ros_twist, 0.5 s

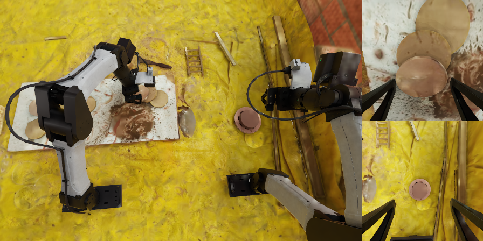R 273 -359 213, 46 -2 -89, 0 -100 2, 98. L 417 138 28, -8 -18 -98, -99 -10 10, 98. Camera 59 -8 719, 30 -5 -95, -8 -100 2

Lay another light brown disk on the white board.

right_twist: {linear: {x: 0.000, y: 0.000, z: 0.000}, angular: {x: 0.00, y: 0.00, z: 0.00}}
right_gripper: {position: 0.098}
left_twist: {linear: {x: -0.001, y: 0.000, z: -0.001}, angular: {x: 0.00, y: 0.00, z: 0.00}}
left_gripper: {position: 0.076}
